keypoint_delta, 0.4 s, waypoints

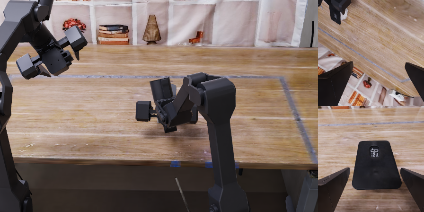R 22 802 1131, 0 52 85, 100 4 -3, 84. L -267 590 1050, 20 84 50, -86 40 -33, 86. Camera 855, 0 57 82, 100 0 0

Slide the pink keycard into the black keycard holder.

R499497500495497500504499501 L500500500497502498504498501
